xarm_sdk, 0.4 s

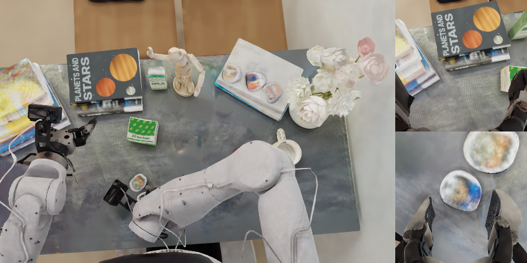R 218 86 25, 14 19 -97, 81 -59 0, 67. L 461 244 234, 82 -12 -56, -16 -99 -3, 120. Camera 252 -68 1183, 15 -2 -99, -8 -100 1
right.set_servo_cartesian([218.2, 86.1, 24.8, -179.9, -13.6, 53.9])
right.set_gripper_position(475)
left.set_servo_cartesian([460.7, 244.2, 234.1, -176.6, -55.7, -12.3])
left.set_gripper_position(850)

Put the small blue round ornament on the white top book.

right.set_servo_cartesian([218.1, 88.1, 15.0, -179.7, -13.6, 53.9])
right.set_gripper_position(473)
